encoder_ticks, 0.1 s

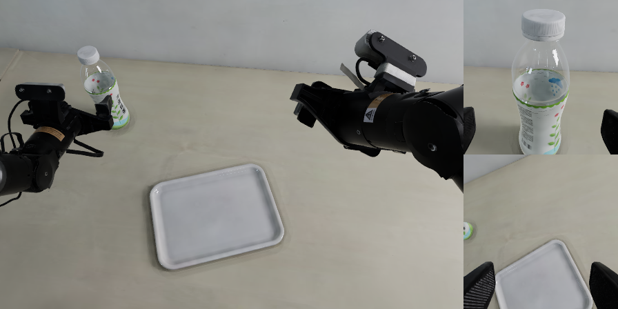R joints 29 78 -75 0 51 41, 325 -127 312, 60 30 -74, -7 -90 -43, 75. L joints 4 97 -34 0 -38 0, 432 323 172, 95 6 -31, 5 -100 -1, 100. Camera -8 -33 702, 55 7 -83, 12 -99 0
2373,2933,1195,2047,2629,2516,75,2092,3153,1658,2043,1617,2049,100

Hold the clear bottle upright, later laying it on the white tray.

2414,3031,1098,2054,2678,2578,68,2092,3222,1583,2051,1661,2041,100
